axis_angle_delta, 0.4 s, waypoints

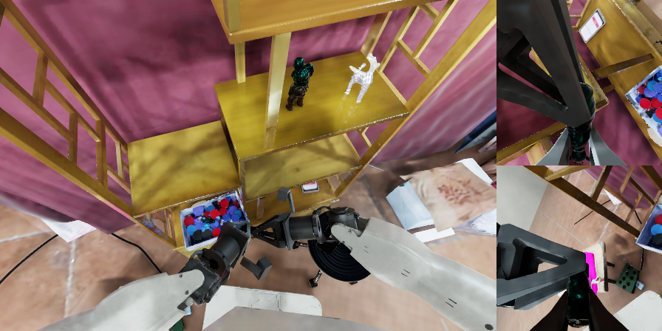R 304 58 456, -9 92 -39, 57 -28 -78, 16. L 313 91 456, 69 -35 -63, -56 29 -77, 16. Base. Head 6 62. Camera 155 65 1099, 47 5 -88, 10 -99 0

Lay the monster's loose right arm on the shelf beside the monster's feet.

right position: 0.0 0.0 0.1; rotation: 0.61 0.77 0.20 0.2; gripper: 1.1
left position: -0.1 0.2 0.2; rotation: -0.93 0.00 0.36 0.5; gripper: 2.8
base: 0.0 0.0 0.0
head: 0.0 0.1
